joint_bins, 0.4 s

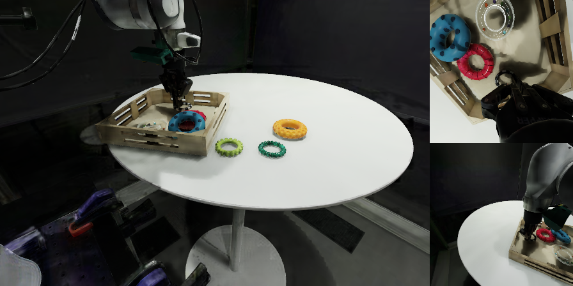R joints 23 20 6 -120 -4 139 22, 515 277 30, -2 1 -100, -17 99 1, 11. Camera 167 -317 291, 55 64 -53, 75 -66 -2

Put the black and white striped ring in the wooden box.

128 132 128 127 127 133 129 0
